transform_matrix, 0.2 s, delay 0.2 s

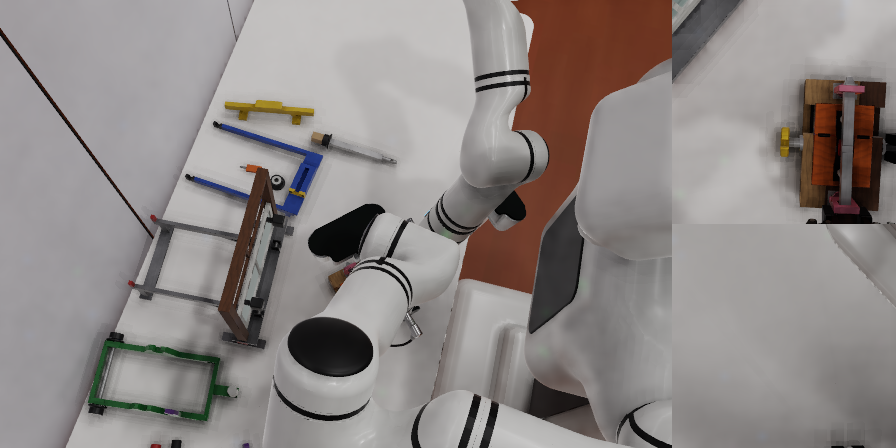R 224 -31 16, 25 24 -94, -70 71 -1, 7. L 220 42 39, -2 -1 -100, -70 -71 2, 18. Camera 227 260 949, 11 -36 -93, -96 -29 0
right matrix: -0.664 -0.704 0.252 0.224 -0.663 0.710 0.237 -0.031 -0.346 -0.010 -0.938 0.016; gripper: 0.007
left matrix: 0.714 -0.700 -0.016 0.220 -0.700 -0.714 -0.009 0.042 -0.005 0.018 -1.000 0.039; gripper: 0.018

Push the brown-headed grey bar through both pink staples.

right matrix: -0.734 -0.636 0.239 0.224 -0.604 0.771 0.199 -0.059 -0.311 0.002 -0.950 0.031; gripper: 0.021
left matrix: 0.714 -0.699 -0.017 0.221 -0.700 -0.714 -0.009 0.042 -0.006 0.018 -1.000 0.050; gripper: 0.031
